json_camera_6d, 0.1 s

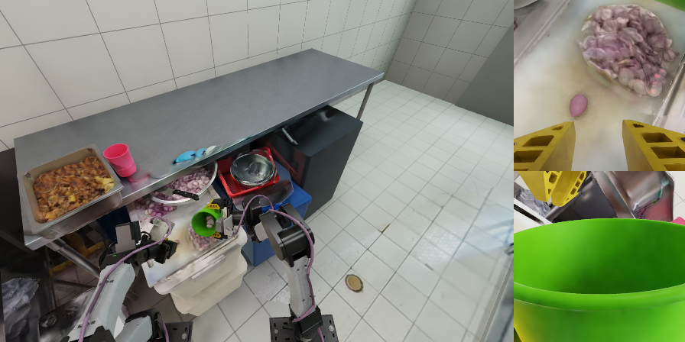R -180 182 851, -100 3 3, -3 -98 -19, 90. L -316 258 806, 25 5 97, 93 26 -26, 31. Camera 877, 1 -70 -71
{"right": {"position": [-0.180, 0.182, 0.851], "rotation": [-0.026, 0.192, -0.981, -0.031, -0.981, -0.191], "gripper": 0.090}, "left": {"position": [-0.316, 0.258, 0.806], "rotation": [0.269, -0.963, -0.016, 0.929, 0.263, -0.260], "gripper": 0.031}}

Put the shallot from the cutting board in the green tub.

{"right": {"position": [-0.180, 0.182, 0.851], "rotation": [-0.026, 0.192, -0.981, -0.031, -0.981, -0.191], "gripper": 0.049}, "left": {"position": [-0.323, 0.267, 0.827], "rotation": [0.405, -0.909, -0.097, 0.821, 0.409, -0.399], "gripper": 0.032}}
